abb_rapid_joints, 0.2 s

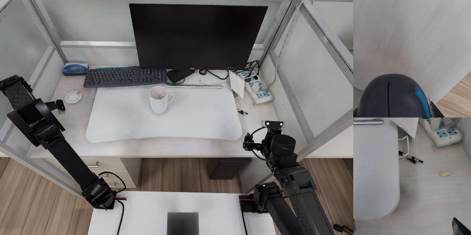R joints 11 19 26 -36 11 6, 219 -294 176, 86 -2 -51, -3 -100 0, 88. L joints 47 121 108 -74 -3 101, 287 612 96, -5 7 -100, -82 -58 0, 59. Camera -155 43 847, 55 -1 -83, 2 -100 2
T_ROB_R: MoveAbsJ [10.9,19.2,26.2,-36.1,10.8,6.3], vmax, fine, tool0;
T_ROB_R: g_MoveTo 87.8;
T_ROB_L: MoveAbsJ [47.3,120.8,107.7,-73.5,-3.0,100.6], vmax, fine, tool0;
T_ROB_L: g_MoveTo 59.4;

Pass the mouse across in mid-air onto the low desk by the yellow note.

T_ROB_L: MoveAbsJ [44.8,115.6,112.6,-84.7,-3.1,92.7], vmax, fine, tool0;
T_ROB_L: g_MoveTo 18.9;
